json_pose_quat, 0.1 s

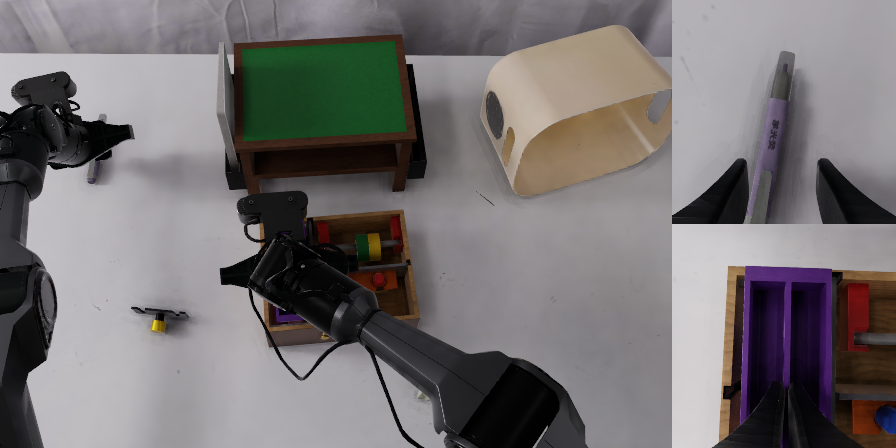R 370 73 92, 42 5 -91, 12 -99 0, 3. L 577 379 48, 48 -1 -88, 19 -98 11, 36. Camera -9 8 972, 45 1 -89, 2 -100 0
{"right": {"position": [0.370, 0.073, 0.092], "rotation": [0.012, -0.975, -0.059, -0.214], "gripper": 0.003}, "left": {"position": [0.577, 0.379, 0.048], "rotation": [0.030, 0.963, 0.105, 0.246], "gripper": 0.036}}

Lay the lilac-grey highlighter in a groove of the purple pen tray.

{"right": {"gripper": 0.000}, "left": {"position": [0.581, 0.384, 0.050], "rotation": [0.019, 0.961, 0.098, 0.259], "gripper": 0.038}}
